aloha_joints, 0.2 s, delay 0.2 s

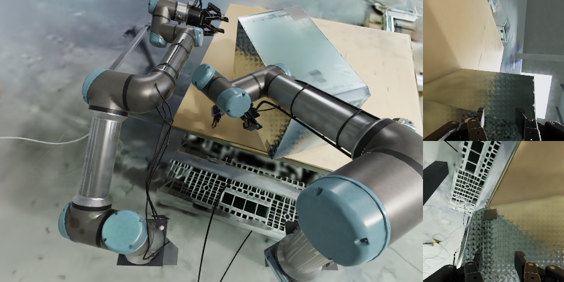R joints 119 -83 104 -91 -126 121, 395 -110 211, 5 -64 -77, 100 8 0, 48. L joints 78 -31 40 -134 -157 138, 852 14 294, 3 -95 -31, 10 -31 95, 47. Camera -119 48 933, 51 1 -86, 2 -100 0
[1.369, -0.542, 0.697, -2.336, -2.747, 2.406, 0.54, 2.083, -1.452, 1.808, -1.593, -2.192, 2.113, 0.55]

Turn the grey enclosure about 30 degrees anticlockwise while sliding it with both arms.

[1.333, -0.499, 0.642, -2.390, -2.726, 2.334, 0.00, 2.054, -1.449, 1.859, -1.662, -2.203, 2.086, 0.04]
